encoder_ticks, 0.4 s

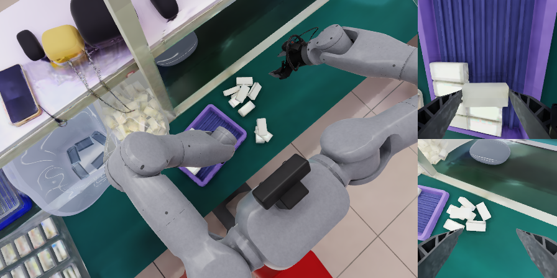R joints -43 17 15 -114 77 26 15, 347 -393 191, 49 22 -84, 39 -92 -1, 82. L joints -7 -89 48 -109 -118 36 37, 280 5 46, 21 5 -98, -96 -18 -21, 68. Camera 120 124 1089, 18 -15 -97, -64 -77 0
1554,2244,2217,755,2925,2347,2221,82,1966,1030,2597,808,705,2463,2465,68

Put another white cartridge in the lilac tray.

1554,2244,2217,755,2925,2347,2221,82,1977,1034,2613,809,720,2452,2464,60
